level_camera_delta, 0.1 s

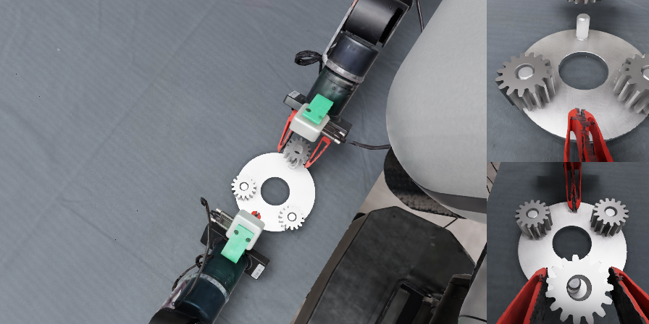R 88 643 194, -43 63 -65, -84 0 55, 42. L 18 691 89, 46 50 73, 84 2 -54, 0. Camera 708, 0 96 26, 100 0 0

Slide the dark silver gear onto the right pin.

R499508496498500502458 L497509493497500500500
